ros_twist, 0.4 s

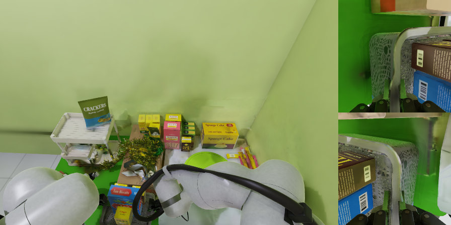R 241 150 79, -3 61 -79, -3 -79 -61, 15. L 255 381 90, 1 -59 -81, 1 -81 59, 15. Camera -44 60 1073, 70 1 -71, 3 -100 1

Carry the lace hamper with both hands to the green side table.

right_twist: {linear: {x: 0.002, y: 0.001, z: -0.020}, angular: {x: 0.01, y: 0.00, z: 0.01}}
right_gripper: {position: 0.000}
left_twist: {linear: {x: 0.000, y: 0.001, z: -0.021}, angular: {x: 0.00, y: 0.00, z: 0.00}}
left_gripper: {position: 0.000}
